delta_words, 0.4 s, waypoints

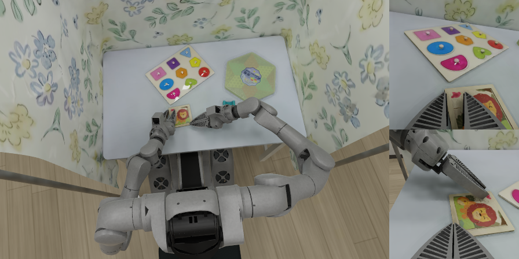R -22 1252 415, -80 61 -3, -4 -1 100, 0. L -131 1251 474, 17 61 78, 98 -20 -5, 26. Camera 1272, -1 96 29, 100 1 0

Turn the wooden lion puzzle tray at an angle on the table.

R right 2 down 2 near 8 tipaway 0 L right 9 up 1 away 6 tipaway 0 close 1
